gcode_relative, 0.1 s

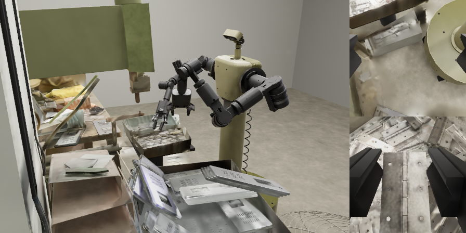R 422 -290 -5, 47 51 -72, 74 -68 1, 37. L 414 130 236, -19 -57 -80, -95 32 -1, 72. Camera 987 1613 802, -32 -88 -34, -94 34 0

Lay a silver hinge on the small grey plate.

T1 G91 G1 X0.0 Y0.0 Z0.0 A0.0 B0.0 C0.0 S25.7
T2 G91 G1 X0.0 Y0.0 Z0.0 A0.0 B0.0 C0.0 S72.0
